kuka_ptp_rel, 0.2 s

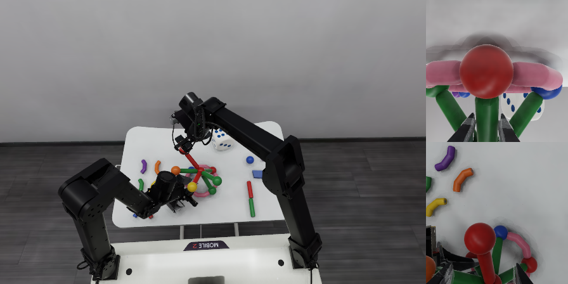R joints 41 123 113 -59 -9 1, 367 43 195, 13 36 -93, 67 -72 -18, 46. L joints -40 107 25 46 5 -174, 280 37 56, 53 -59 -61, 75 66 0, 17. Camera -101 -23 925, 54 -2 -84, -5 -100 -1

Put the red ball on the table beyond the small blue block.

R: PTP_REL {A1 0.08, A2 0.01, A3 -0.01, A4 0.02, A5 0.06, A6 0.00}
R: GRIP(46.9)
L: GRIP(0.0)
